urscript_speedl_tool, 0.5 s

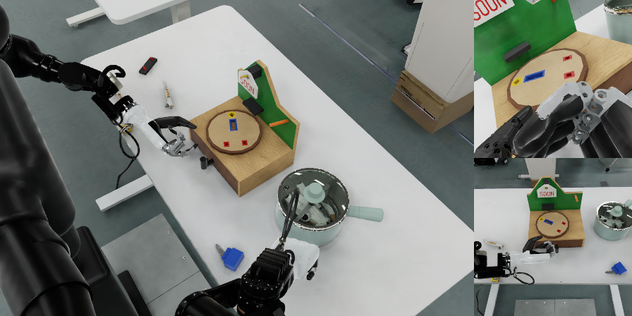R 76 832 334, -41 89 20, 53 6 85, 89, tips -69 105 187, -55 207 188, -65 125 143, -84 131 130, -103 137 119. L -111 889 721, 91 33 25, 12 38 -92, 38, tips 38 107 195, 41 179 210, 45 124 154, 66 127 145, 87 134 139. Camera 998, 0 81 59, 100 0 0

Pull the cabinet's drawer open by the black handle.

speedl(in_tool([0.000, 0.000, 0.000, 0.00, 0.00, 0.00]), a=5) # right
rq_move(0) # right
set_thumb([0.000, 0.000, 0.000]) # right
set_index([0.000, 0.000, 0.000]) # right
set_middle([0.000, 0.000, 0.000]) # right
set_ring([0.000, 0.000, 0.000]) # right
set_little([0.000, 0.000, 0.000]) # right
speedl(in_tool([-0.056, 0.094, 0.027, -0.35, -0.28, -0.62]), a=5) # left
rq_move(159) # left
set_thumb([0.000, 0.000, 0.000]) # left
set_index([0.000, 0.000, 0.000]) # left
set_middle([0.000, 0.000, 0.000]) # left
set_ring([0.000, 0.000, 0.000]) # left
set_little([0.000, 0.000, 0.000]) # left
